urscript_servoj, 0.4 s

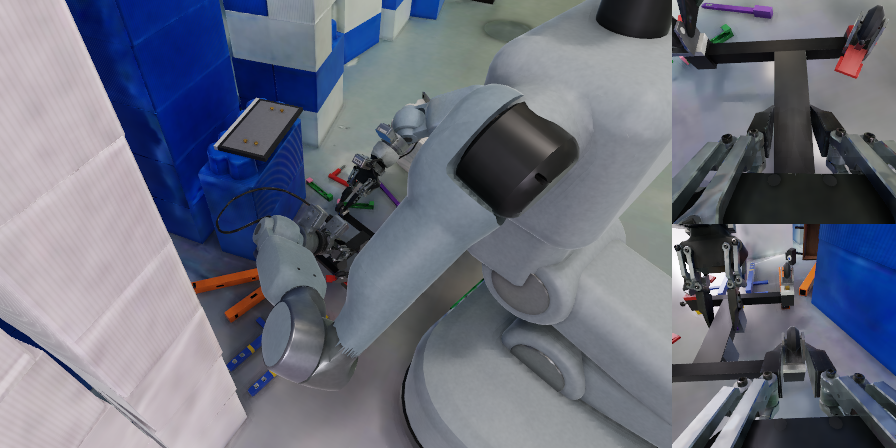R joints -23 62 -38 51 27 15 -55, 469 -7 139, 0 85 -53, 100 -1 -2, 22. L joints 49 -53 11 -76 1 -1 57, 365 67 104, 0 -71 -71, -100 1 -1, 34. Camera -143 566 1000, 50 -44 -75, -66 -75 0
servoj([-0.4090, 1.0793, -0.6694, 0.8942, 0.4685, 0.2593, -0.9550]) # right
rq_move(200) # right
servoj([0.8608, -0.9326, 0.1876, -1.3339, 0.0224, -0.0144, 0.9964]) # left
rq_move(169) # left

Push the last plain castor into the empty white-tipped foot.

servoj([-0.4108, 1.0864, -0.6711, 0.8795, 0.4657, 0.2681, -0.9545]) # right
rq_move(255) # right
rq_move(255) # left
